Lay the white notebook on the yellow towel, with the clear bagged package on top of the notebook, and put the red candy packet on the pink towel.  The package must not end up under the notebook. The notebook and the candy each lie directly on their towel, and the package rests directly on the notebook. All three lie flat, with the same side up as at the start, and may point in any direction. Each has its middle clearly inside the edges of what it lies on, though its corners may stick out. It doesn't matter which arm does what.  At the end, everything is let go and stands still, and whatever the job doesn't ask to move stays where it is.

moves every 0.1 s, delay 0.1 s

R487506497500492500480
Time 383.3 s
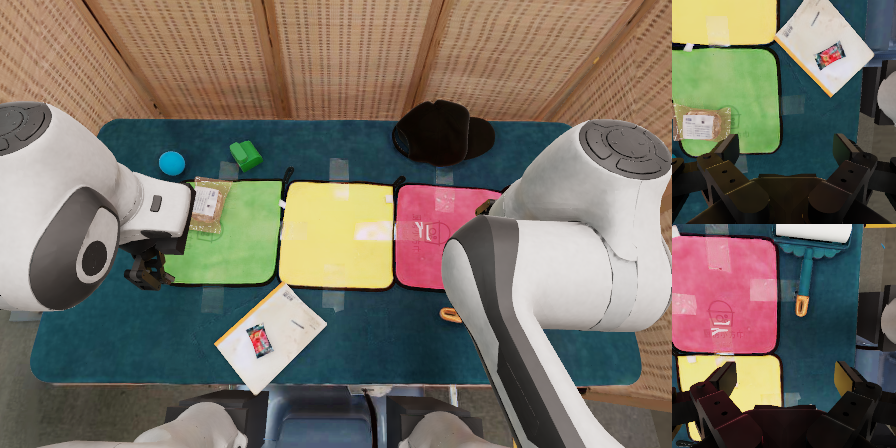C569 R557646288500600497495497400085e554559171 L432645290500600497498497400085e429559174

R474511493500485500480
R462517490499478501483
R455522487499475501492
R454525486500473502500
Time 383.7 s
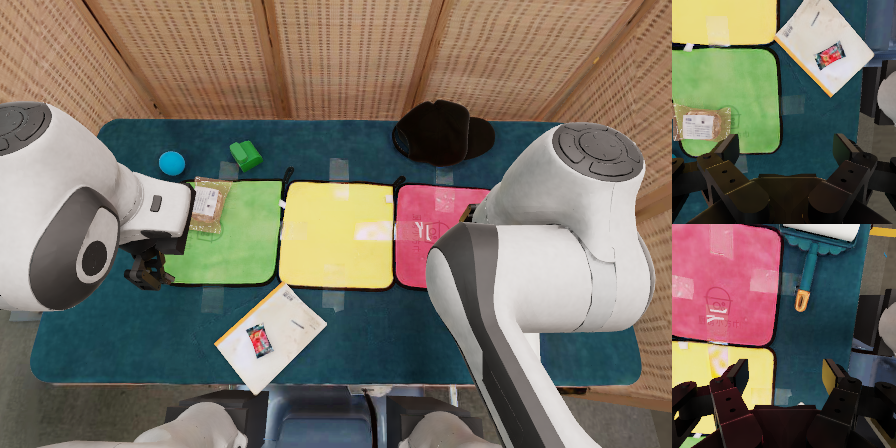C569 R549648286501600496511496401065e556559171 L432645290500600497498497400085e429559174

R455525486501473502500
R456525486501473502500
R456525486500473502500
R456525486500473502500
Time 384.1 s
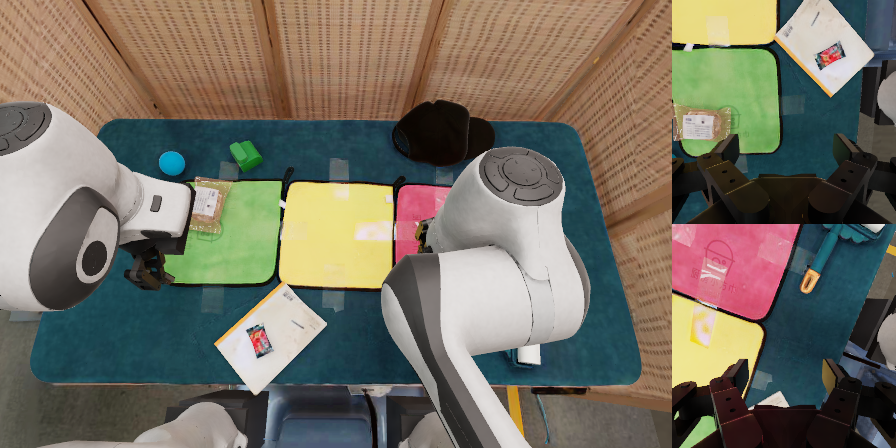C569 R536654282501600496537496407065e559559172 L432645290500600497498497400085e429559174

R456525486500473502500
R456526487500473502500
R456526487499473502500
R456527487499473502500
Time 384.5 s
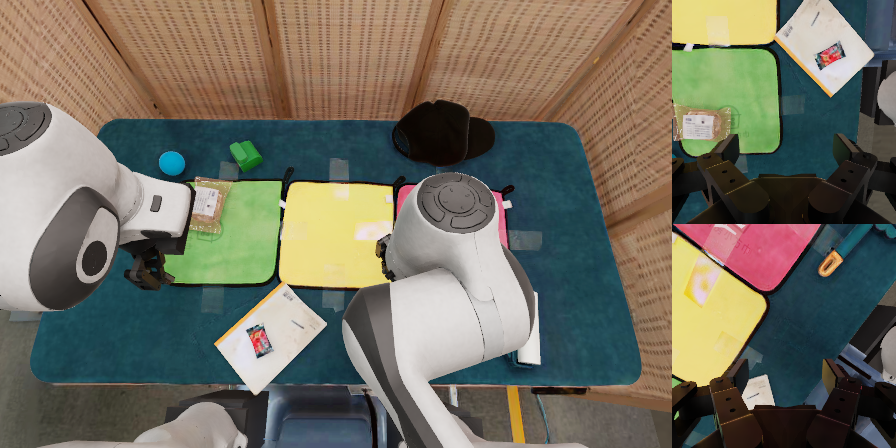C569 R524659279501600496560496420065e562558175 L432645290500600497498497400085e429559174

R455527487499473502500
R455527488499473502500
R456527487499473502500
R456527487498473502500
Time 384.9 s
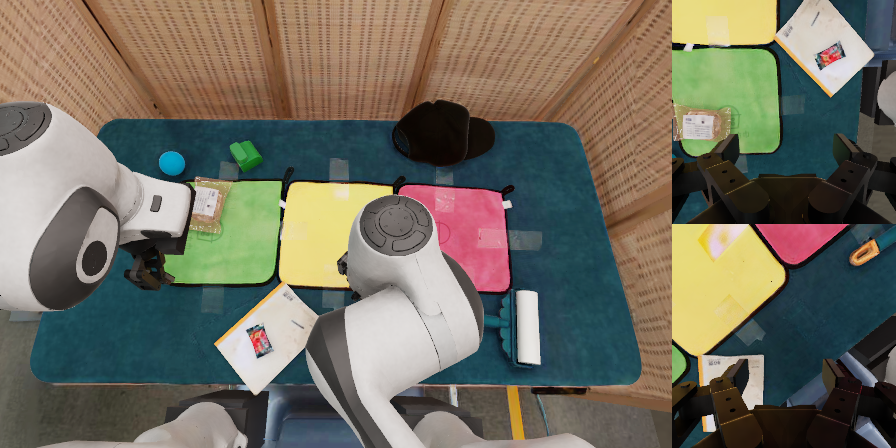C569 R511665275501600496579497438065e563556181 L432645290500600497498497400085e429559174

R456526487498473501500
R455526488498473501500
R454525489498473501500
R452524490498473502500
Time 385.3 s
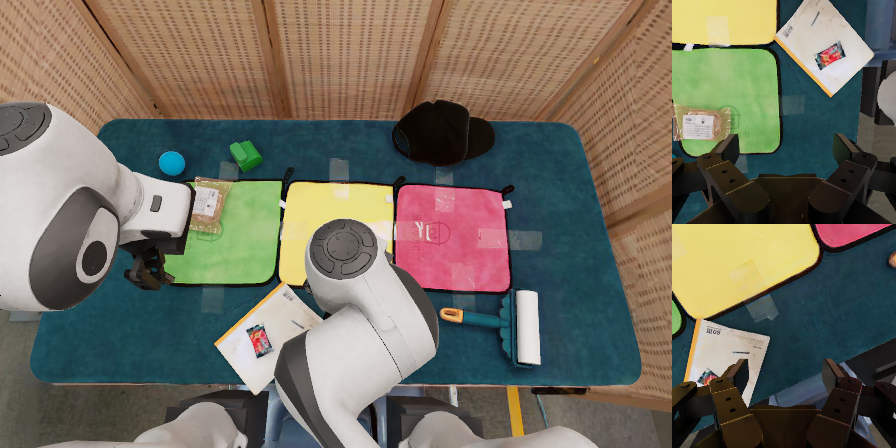C569 R499671271502600496592497461065e561553189 L432645290500600497498497400085e429559174

R452524490498473502500
R451524490497473502500
R451524489497473501500
R451524489497473501500
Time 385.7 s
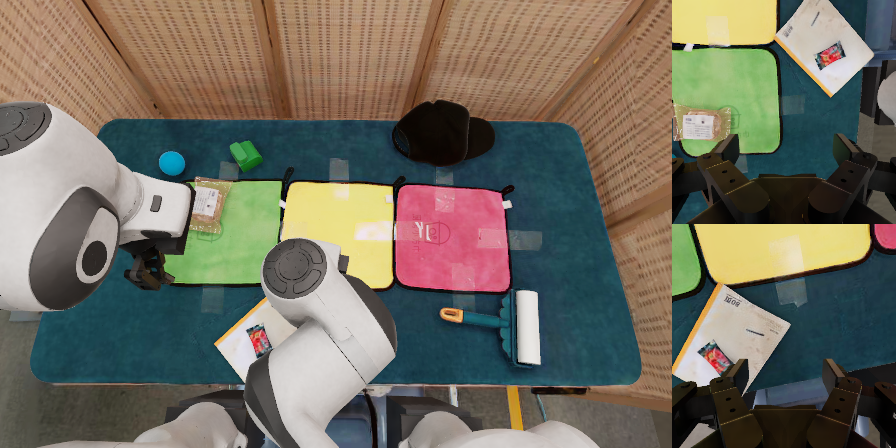C569 R485678268502600496599497489065e554552199 L432645290500600497498497400085e429559174

R451525490497473501500
R452526490498473501500
R453526491498473501500
R454529491498473501500
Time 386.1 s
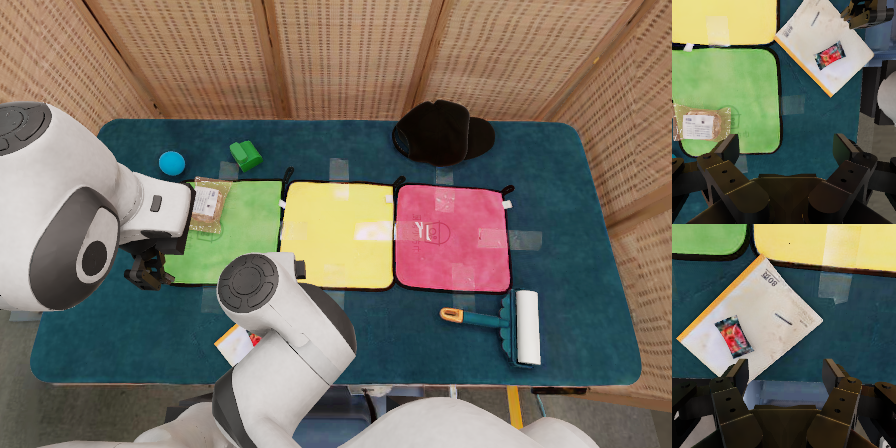C569 R474682264502600495599499512065e548552207 L432645290500600497498497400085e429559174

R455530492498472501500
R467525495499480500500
R472527497499481500500
R477527498499482500500
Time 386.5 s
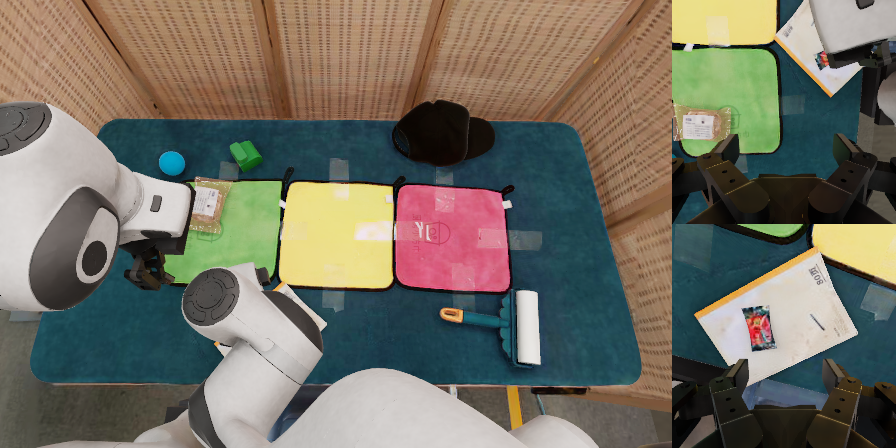C569 R463689262503600495594499535065e539553215 L432645290500600497498497400085e429559174

R478526498499482500500
R483521498499487500500
R486520498499491500500
R490519499500495501500
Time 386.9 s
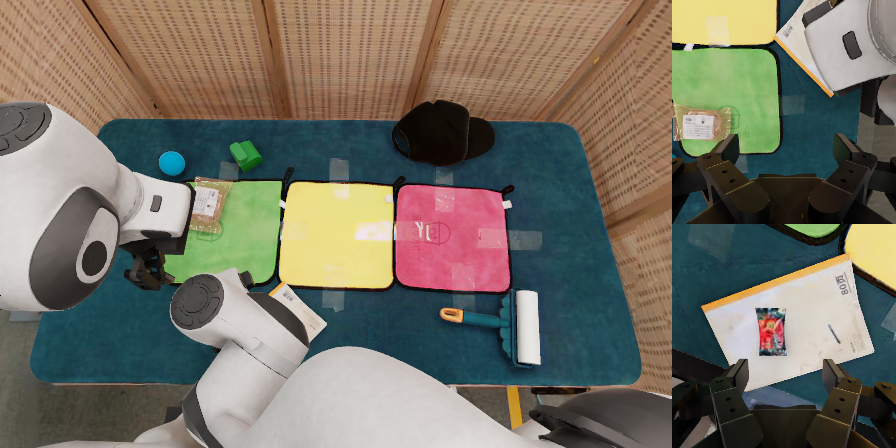C569 R459694261503600494590500544065e534555220 L432645290500600497498497400085e429559174

R492519499500496501500
R494518499500497500500
R494517499
R494515499
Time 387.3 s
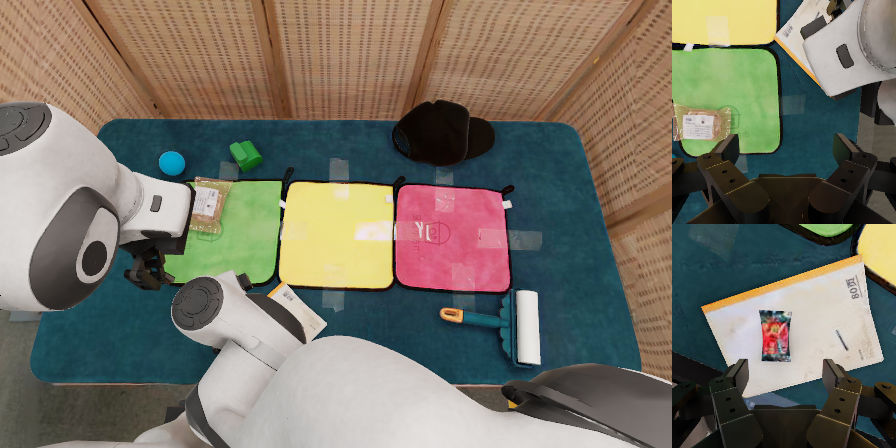C569 R458698261503600494589500546065e532556223 L432645290500600497498497400085e429559174

R494515499
R494515499
R495512499
R495509499
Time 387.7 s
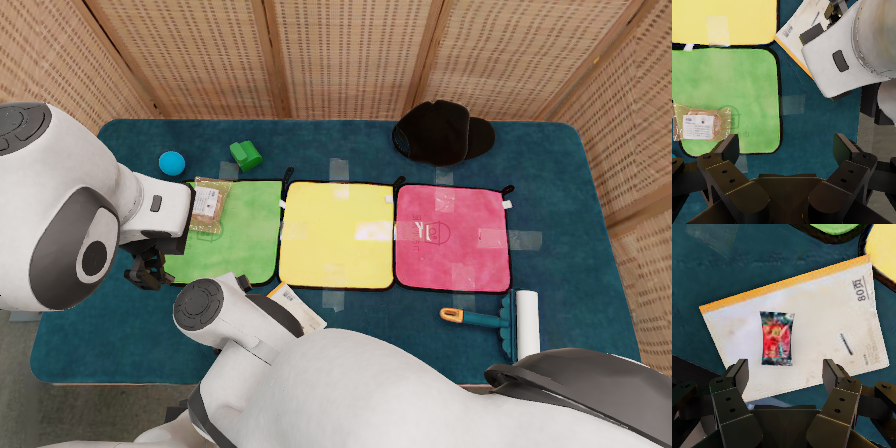C569 R458701261503600494588500547065e530557225 L432645290500600497498497400085e429559174

R495506500
R496505500
R496505500
R497505499
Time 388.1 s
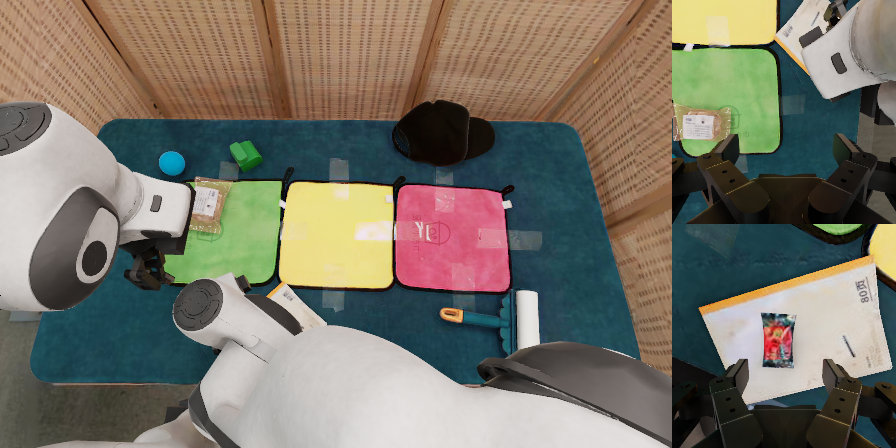C569 R457701261503600494588500547065e529558226 L432645290500600497498497400085e429559174

R498504500
R499502500
hold
R501499502
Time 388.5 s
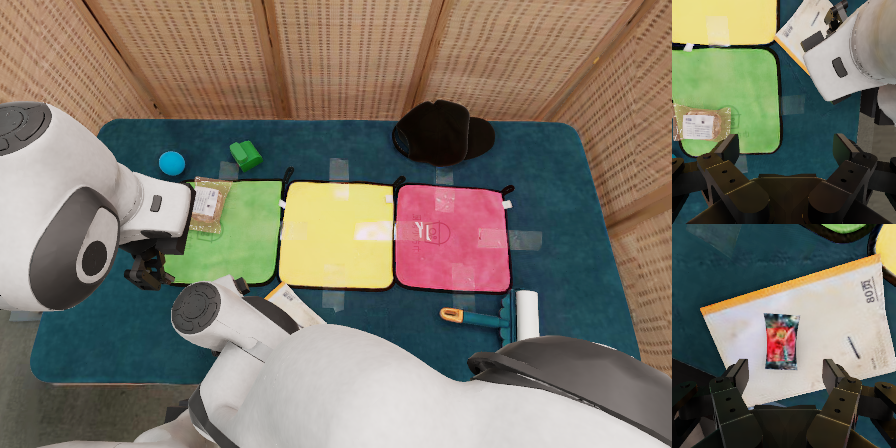C569 R456703260503600494588500547065e528558227 L432645290500600497498497400085e429559174

R501499501
hold
hold
hold
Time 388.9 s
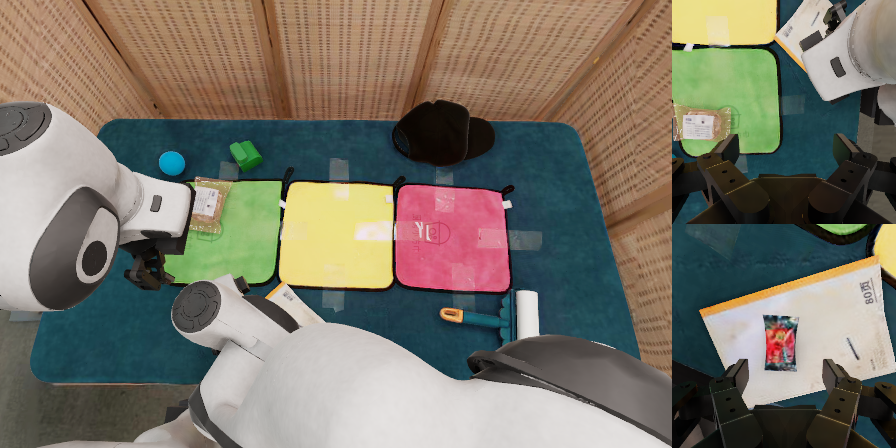C569 R456703261503600494588500547065e528559227 L432645290500600497498497400085e429559174

R499508499502500501500
R498517499503500502500
R498525498504500503500
R500529497504500502500
R502526496503500501500
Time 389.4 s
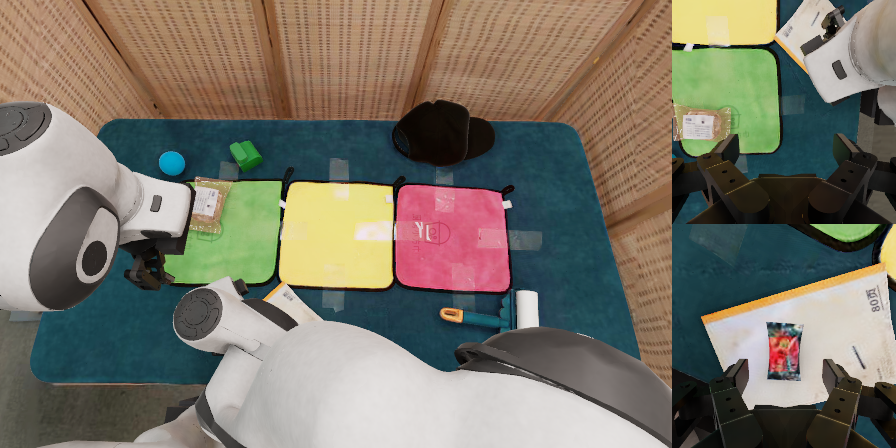C569 R455707261501600498588500547065e526560229 L432645290500600497498497400085e429559174

R503522497
R503517498
R503514499
R502511499
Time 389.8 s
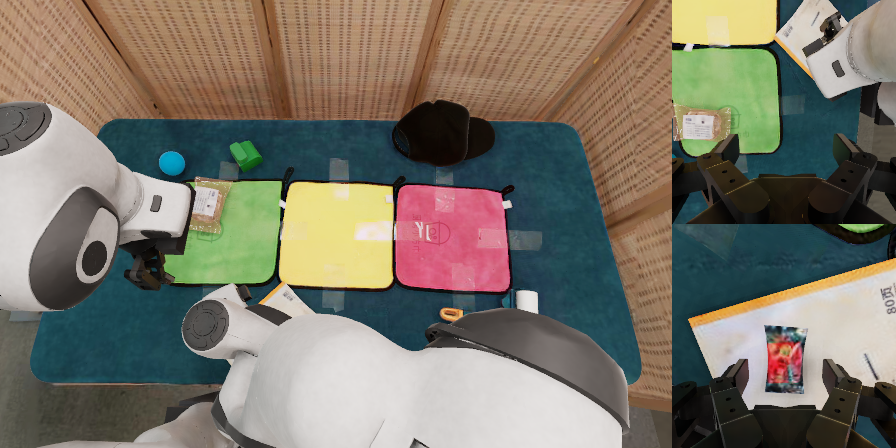C569 R455713261501600500588499548065e522563232 L432645290500600497498497400085e429559174

R502511499
R501511499
R501509499
R500508499
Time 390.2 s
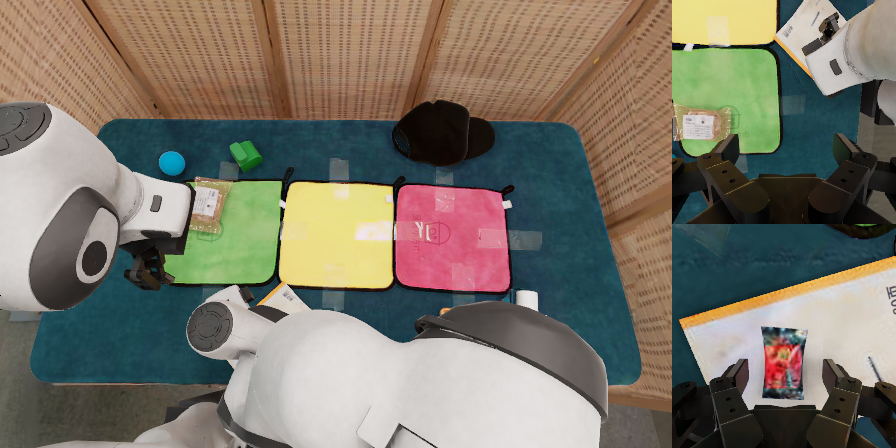C569 R456716260501600500588499548065e520564233 L432645290500600497498497400085e429559174

R500507500
R500505500
R499503500
R499502500
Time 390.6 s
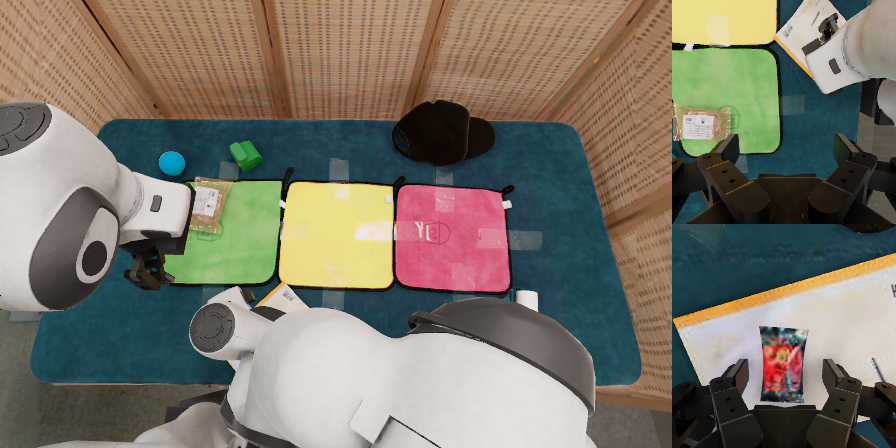C569 R456717260501600500588499548065e519564234 L432645290500600497498497400085e429559174

hold
hold
hold
R499501501500501501460
R500501501500501501460
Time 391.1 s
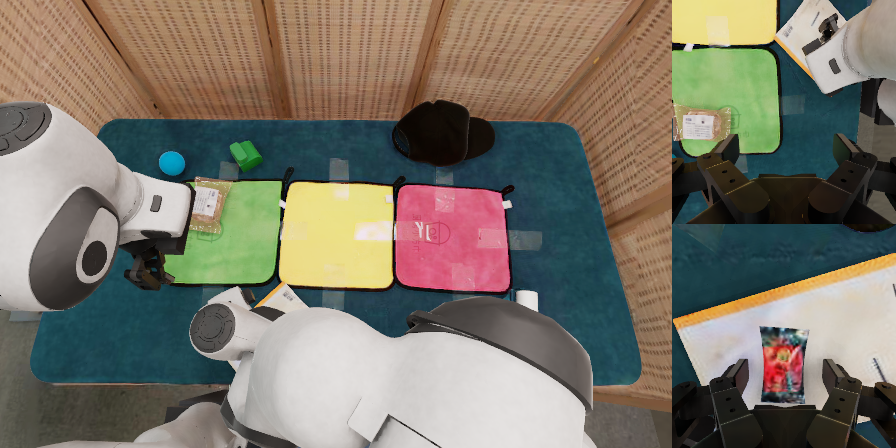C569 R456717260500600500588500547062e519565234 L432645290500600497498497400085e429559174

R500500501500500500460
R501500500500500500460
R502501500499500499460
R502502499499500499461
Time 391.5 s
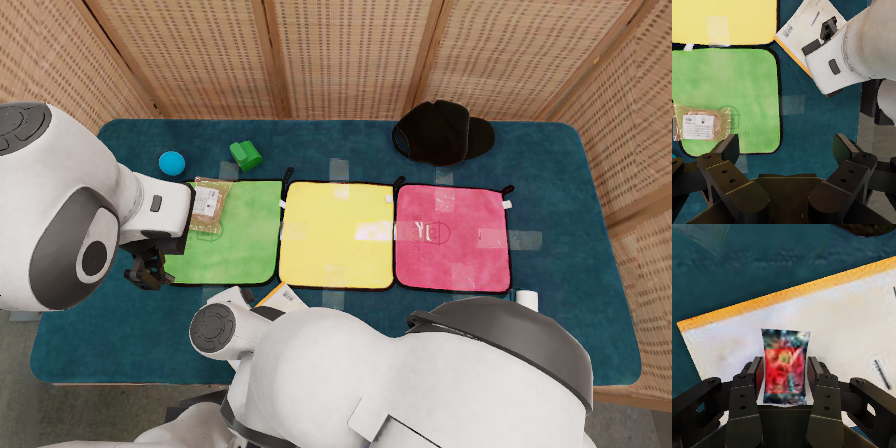C569 R455717261500600500588500547038e519565234 L432645290500600497498497400085e429559174

R502502499499500499461
R502502499499500499461
R502502499
R502502499
R502502499
R502502499
R502502499
R502502499
R502502499
R502502499
R502502499
R502502499
R502502499
R502502499
R503488500
R504473500
R510461503
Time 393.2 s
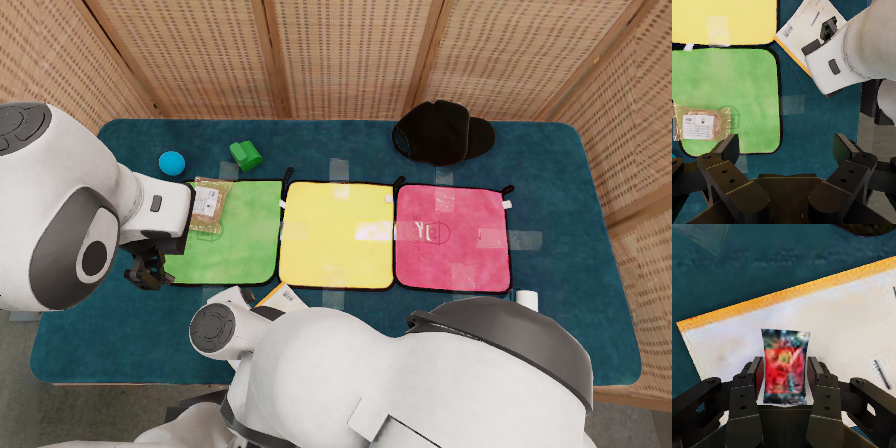C569 R455717260500600500589500546038e521564233 L432645290500600497498497400085e429559174

R515450507
R525449512501504501490
R536453515501509501490
R546465515501512500490
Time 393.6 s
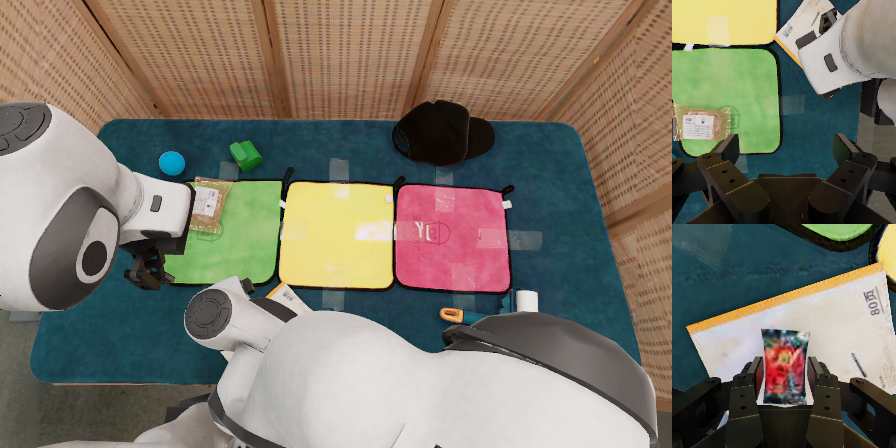C569 R458707265500600499591500542038e527560230 L432645290500600497498497400085e429559174

R551474515501514500490
R552482515501515500490
R552487516501515500490
R551489517501516501490
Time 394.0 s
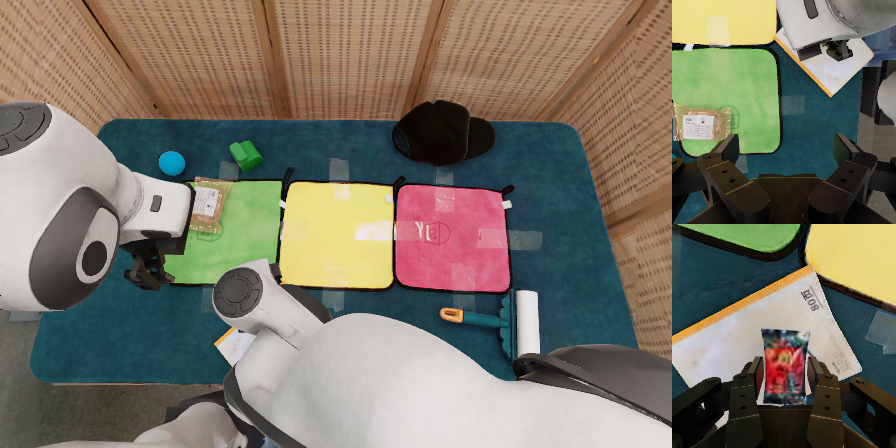C569 R471703271501600499596499527038e534556226 L432645290500600497498497400085e429559174

R550490517501517501490
R548490518502517501490
R547490518502518502490
R546490518503518502490
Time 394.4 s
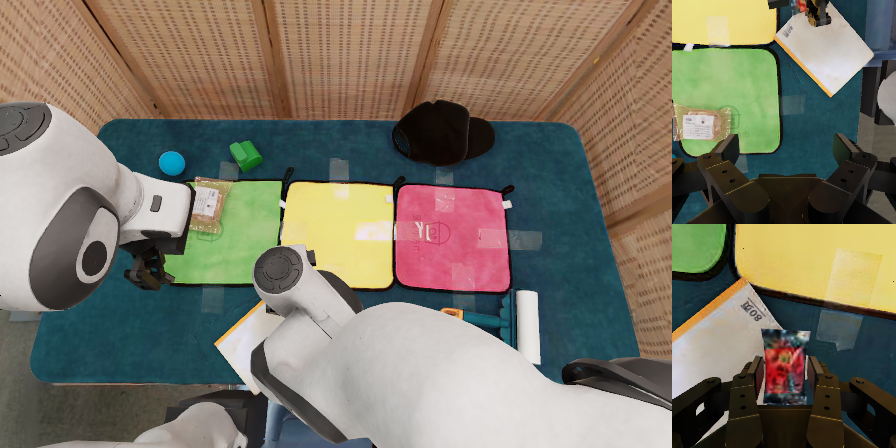C569 R485703278502600497599498511038e538555225 L432645290500600497498497400085e429559174

R545490518503518502490
R545490518503518502490
R544490518503519502490
R544490518503519502490
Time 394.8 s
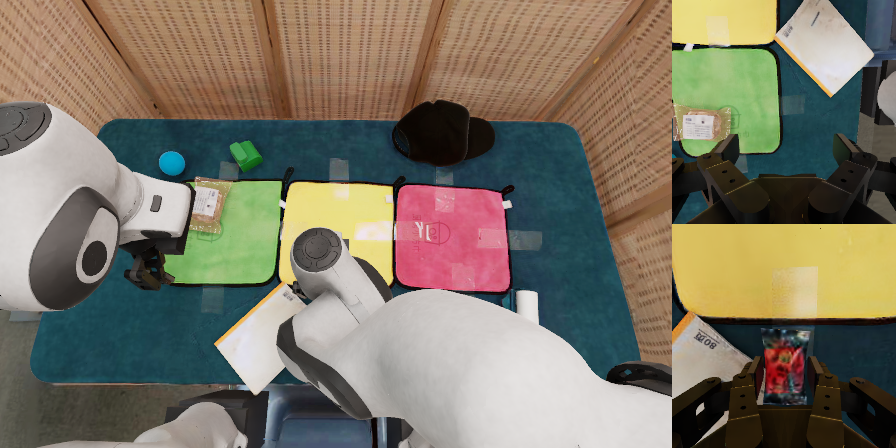C569 R498703285502600497600498493038e542554225 L432645290500600497498497400085e429559174

R543491518503519502490
R543491518503519502490
R542491518503518502490
R542492518503518502490
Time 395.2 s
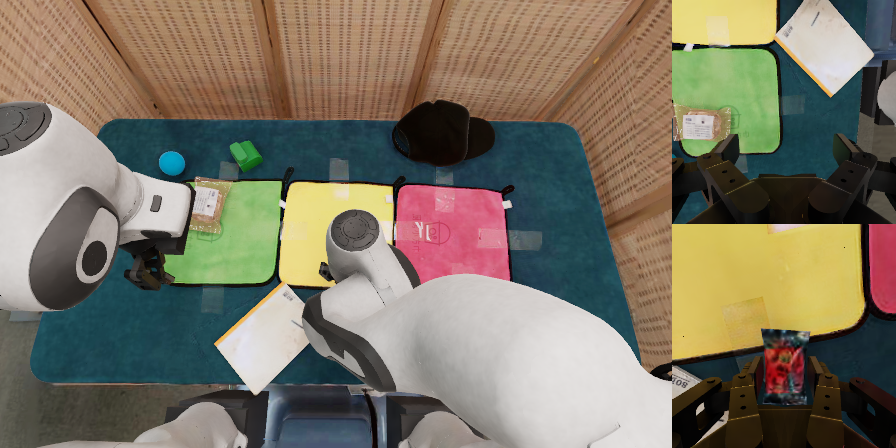C569 R511703292502600497597497475038e545554226 L432645290500600497498497400085e429559174

R542492518503518502490
R541492518503519502490
R541492519503519502490
R540492520503519502490
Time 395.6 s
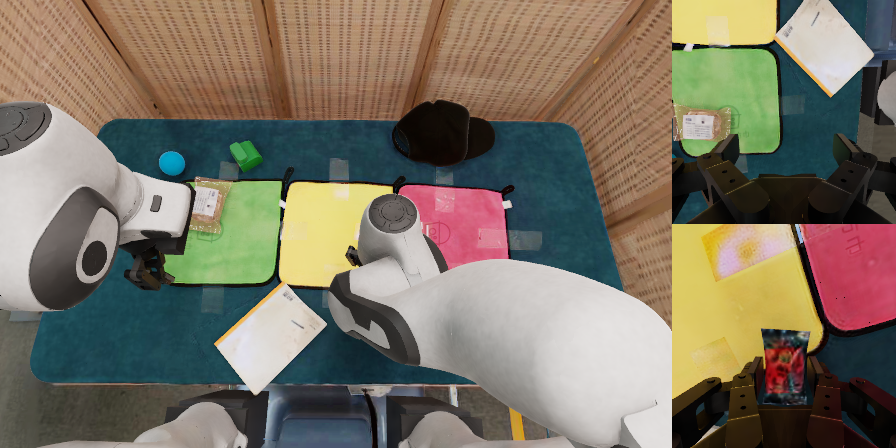C569 R524703298501600497591497458038e548554227 L432645290500600497498497400085e429559174

R539493522503518501490
R538493523503518501490
R537494525503518501490
R538496525502518501490
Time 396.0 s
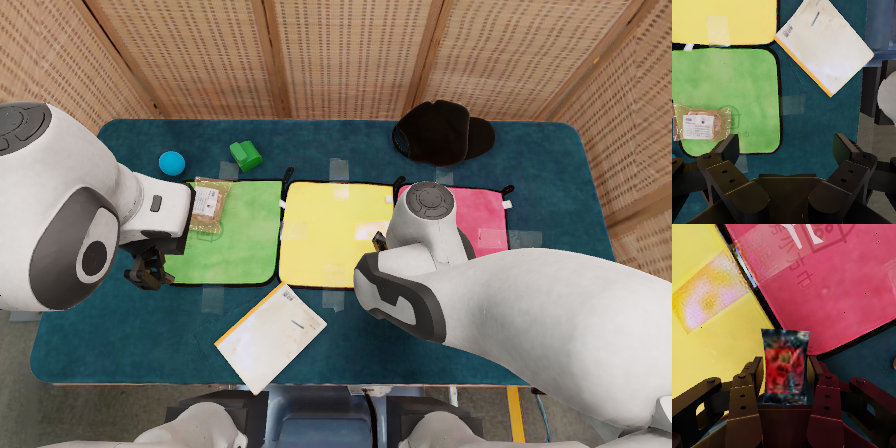C569 R536702303501600498582498442038e551554229 L432645290500600497498497400085e429559174

R538497526502519501490
R539498526501519501490
R538498526501519501490
R538500526501518501490
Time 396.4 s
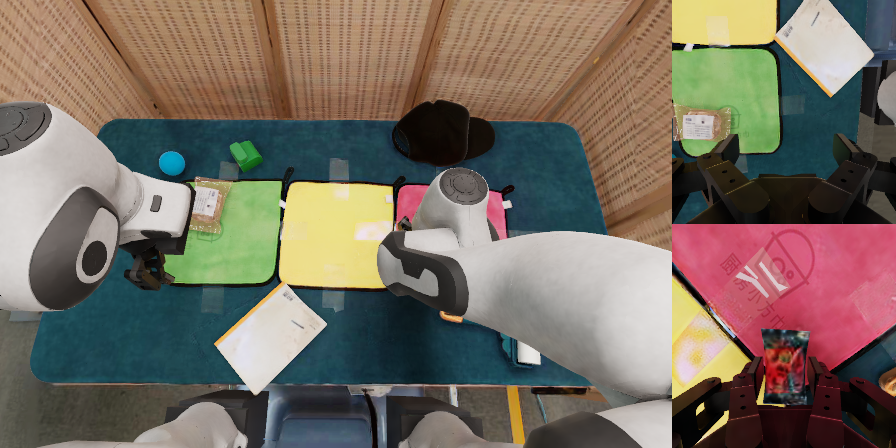C569 R549702310501600500570499429038e553555232 L432645290500600497498497400085e429559174

R537502525500518501490
R536508524500518501490
R534512523500518501490
R522511517500514501490
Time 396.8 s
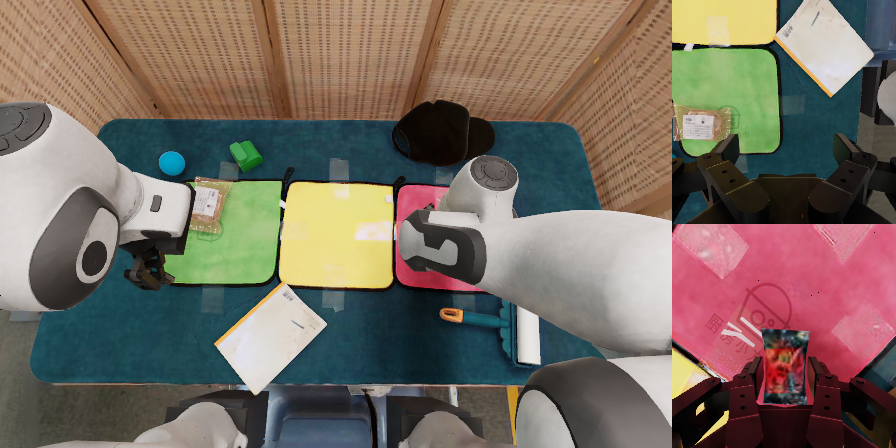C569 R561704317501600500557499418038e554558238 L432645290500600497498497400085e429559174

R515516515500509501490
R509518513501505501490
R507519512502502501490
R505515511
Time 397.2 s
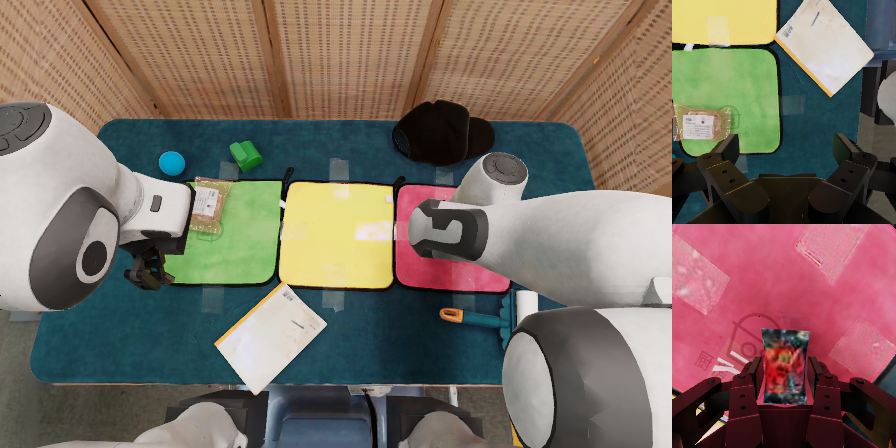C569 R566710319501600498550498413038e554561245 L432645290500600497498497400085e429559174

R503513510
R500510509
R498508509502499502490
R497506508502499502490
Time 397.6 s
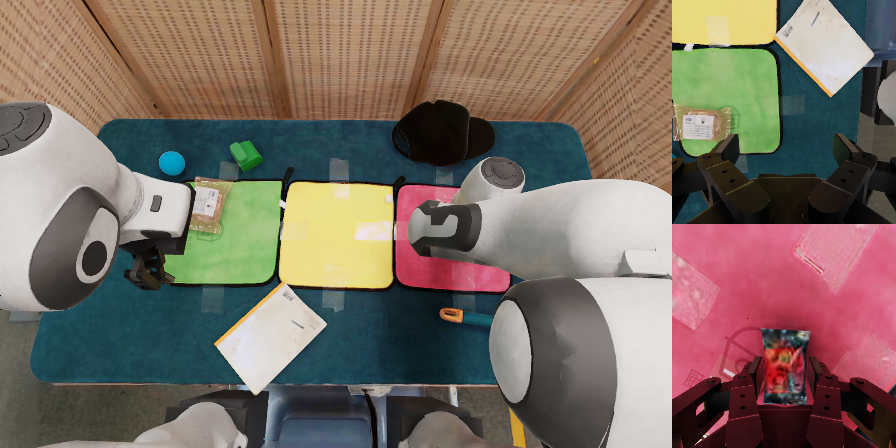C569 R568715320502600497549497413038e554564250 L432645290500600497498497400085e429559174

R497505508503499502490
R497505508503499502490
R497503507503499502490
R497502506503498502490
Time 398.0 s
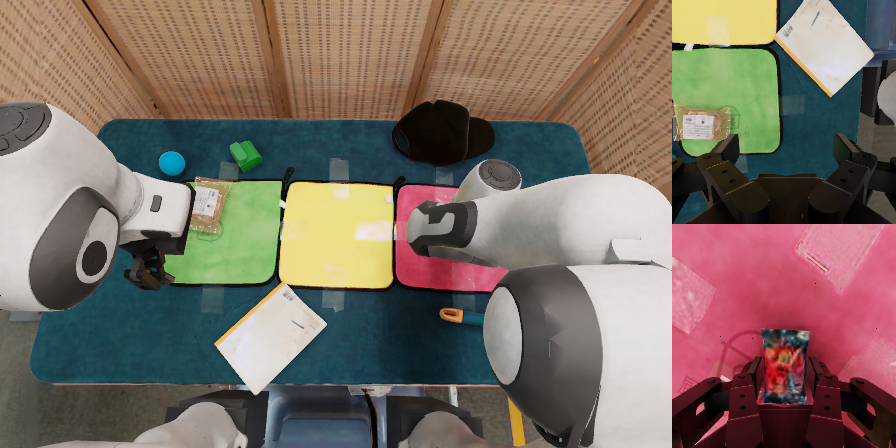C569 R568717320501600497549497413038e554565252 L432645290500600497498497400085e429559174

R500500500500500500490
hold
R500499500
R500498499
R500497499
R499496498
R499495498
R499495498
R499494497
R499494497
R499494497500500500521
R499494497500500500521
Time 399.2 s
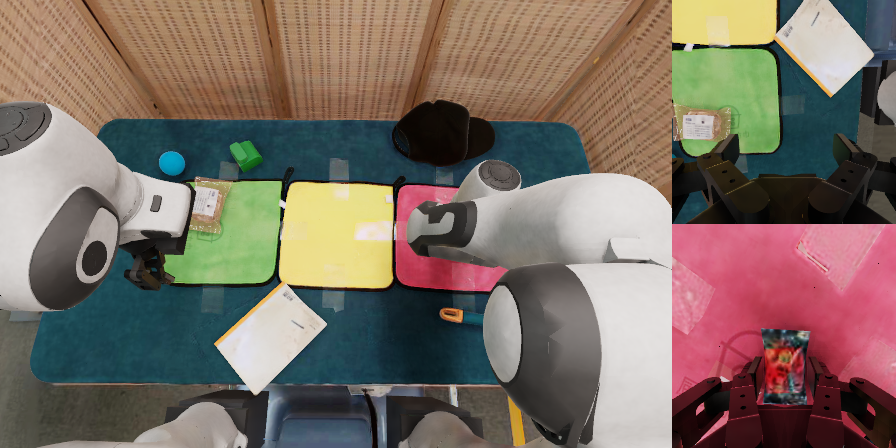C569 R568717320501600497549497413038e554565252 L432645290500600497498497400085e429559174

R499494497500500500521
R499494497500500500515
R498494497500500500506
R498494498
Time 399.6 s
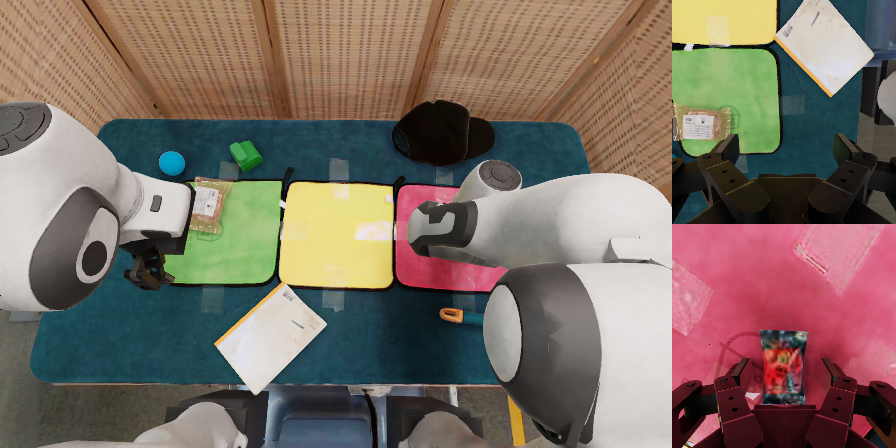C569 R568717320502600497549497413059e554565252 L432645290500600497498497400085e429559174

R497494498
R497494498
R498495498
R499497498
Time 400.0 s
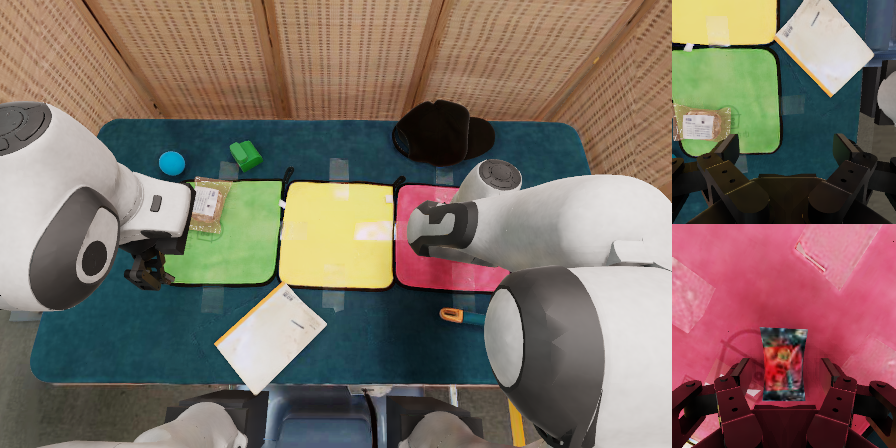C569 R568716319501600497549497413059e554564251 L432645290500600497498497400085e429559174

hold
hold
hold
hold
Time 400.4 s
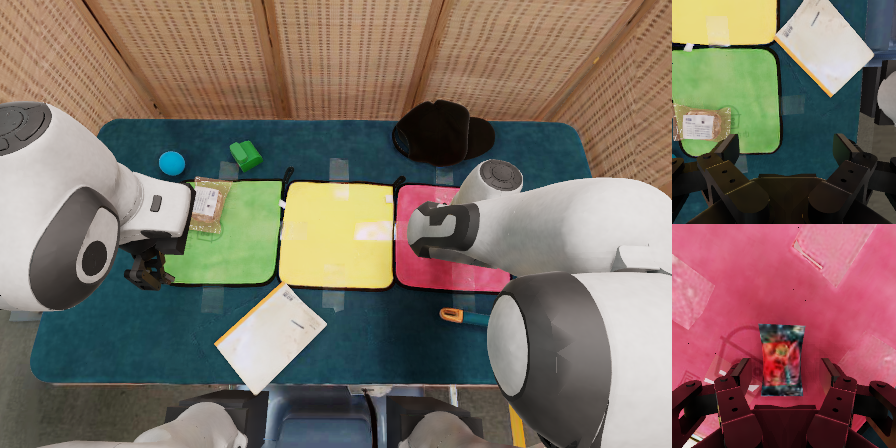C569 R568716319501600497549497413059e554564250 L432645290500600497498497400085e429559174

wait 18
R500500502
R500500502
R500500502
hold
hold
hold
hold
R499485500 L501506499500497501460
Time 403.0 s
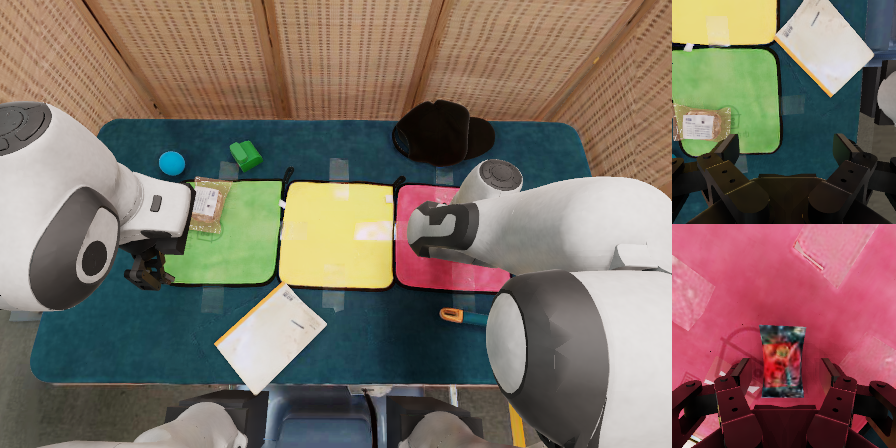C569 R568716319501600497549497413059e554564250 L432645290500600497498497400085e429559174

R499471499 L503513498499495502460
R494458495 L504519497499493503460
R489448489 L505524497499491504460
R480449480499506501460 L505526498499490505460
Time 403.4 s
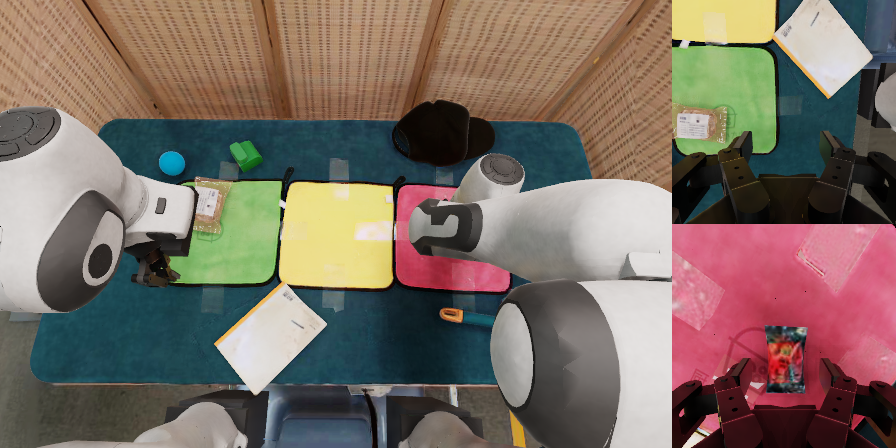C569 R567709321503600497549496413059e554561246 L433648289499600495502495400051e430559174

R473454471497511502460 L504527499499490505460
R467466461496514502460 L503527500499490505460
R463475457496516503460 L502527500500490505469
R462484455496516502462 L502526501500490505478
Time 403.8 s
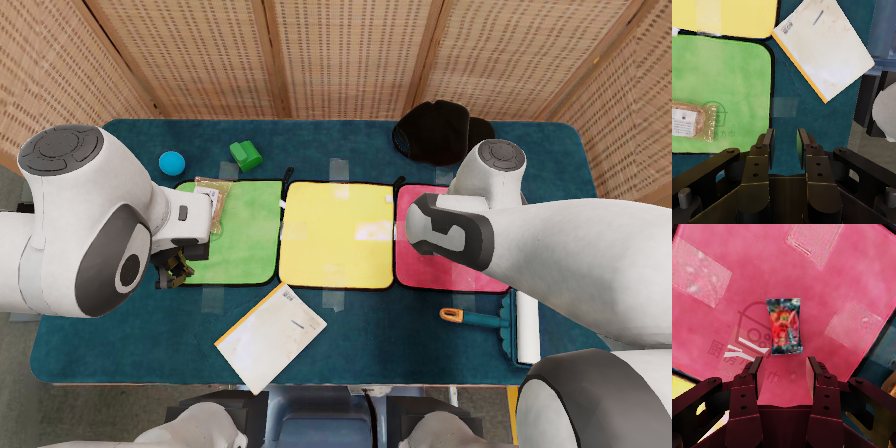C569 R559699316501600495539495408028e554556235 L435655287495600493511494401011e431558176

R460490454495517502472 L502526500500489505488
R459492454495517502481 L502526500500489504500
R459493455495517503491 L502526500500489504500
R459493456496517503500 L502527500499490504500
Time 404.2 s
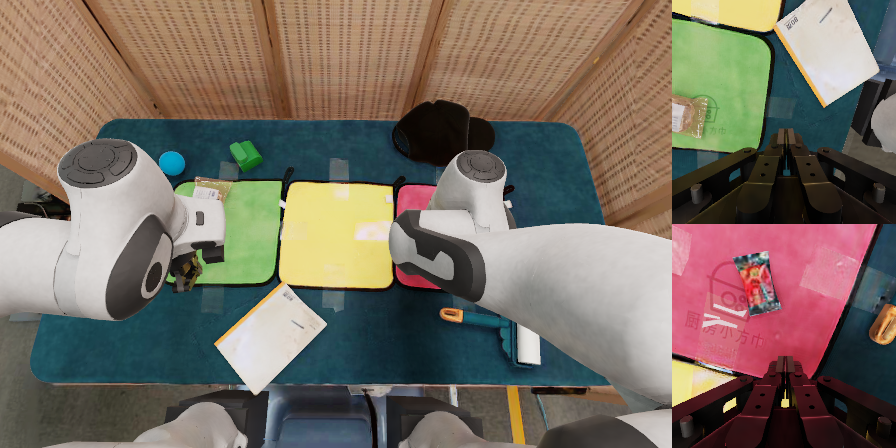C569 R549698306500599490523490403001e553554228 L436661286492599491520493402001e432557179

R458493457496518503500 L503527500499490504499
R458493457496518503500 L503527500499490504499
R458493457496518504499 L504527501500490504499
R459492457496518504499 L504527500500489504499
